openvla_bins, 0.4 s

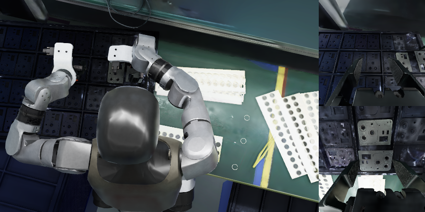R -77 -112 1190, -22 27 94, 10 -95 30, 74. L -254 -134 1140, 5 -48 88, 100 7 -2, 57. Camera 1151, 0 -29 -96

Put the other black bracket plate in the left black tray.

123 131 132 127 127 125 196 128 128 128 128 128 128 176
